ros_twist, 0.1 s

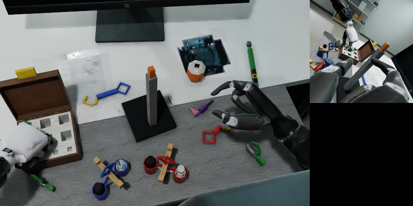R 405 -109 263, 15 99 -8, 81 -8 58, 30, tips 3 88 173, 5 141 186, -7 91 119, -27 92 121, -46 95 119. L 455 307 54, 1 0 -100, 73 -68 0, 19, tips 14 105 163, 16 150 170, 22 103 108, 41 105 108, 58 110 104. Camera 107 80 868, 47 -10 -88, -20 -98 0

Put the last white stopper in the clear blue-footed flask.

right_twist: {linear: {x: 0.000, y: 0.000, z: 0.000}, angular: {x: 0.00, y: 0.00, z: 0.00}}
right_gripper: {position: 0.034}
right_thumb: {thumb_x: 0.000, thumb_y: 0.000, thumb_z: 0.000}
right_index: {index_x: 0.000, index_y: 0.000, index_z: 0.000}
right_middle: {middle_x: 0.000, middle_y: 0.000, middle_z: 0.000}
right_ring: {ring_x: 0.000, ring_y: 0.000, ring_z: 0.000}
right_little: {little_x: 0.000, little_y: 0.000, little_z: 0.000}
left_twist: {linear: {x: 0.000, y: 0.000, z: 0.000}, angular: {x: -0.05, y: 0.01, z: 0.00}}
left_gripper: {position: 0.005}
left_thumb: {thumb_x: 0.000, thumb_y: 0.000, thumb_z: 0.000}
left_index: {index_x: 0.000, index_y: 0.000, index_z: 0.000}
left_middle: {middle_x: 0.000, middle_y: 0.000, middle_z: 0.000}
left_ring: {ring_x: 0.000, ring_y: 0.000, ring_z: 0.000}
left_little: {little_x: 0.000, little_y: 0.000, little_z: 0.000}
